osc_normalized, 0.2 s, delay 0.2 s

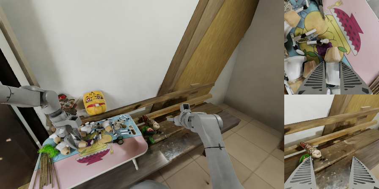R 508 -227 64, 76 0 -65, -1 -100 -1, 119. L 338 419 27, 1 -16 -99, -100 5 -2, 45. Base. Camera -119 23 639, 86 0 -50, 0 -100 0

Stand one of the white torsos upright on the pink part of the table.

[0.000, 0.000, 0.000, 0.000, 0.000, 0.000, -0.98, -0.004, -0.010, 0.040, -0.010, -0.001, -0.002, 0.32, 0.000, 0.000, 0.000]
